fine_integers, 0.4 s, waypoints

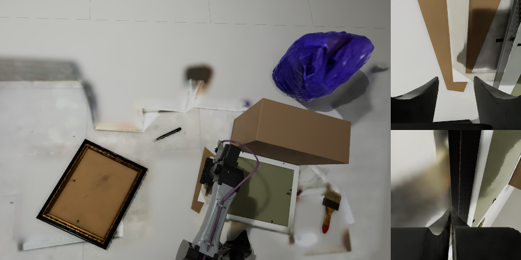R 182 -100 34, 76 -19 -63, 60 -17 78, 0. L 396 48 65, 0 3 -100, -33 -95 -2, 46. Camera 451 209 893, 19 -13 -97, -2 -99 13
18160,-10048,3438,18659,14239,6978,0,39637,4783,6492,-30737,5145,137,4576

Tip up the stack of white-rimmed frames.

19799,-10926,490,18123,14212,6920,0,39280,4371,3816,-30893,5230,261,4564
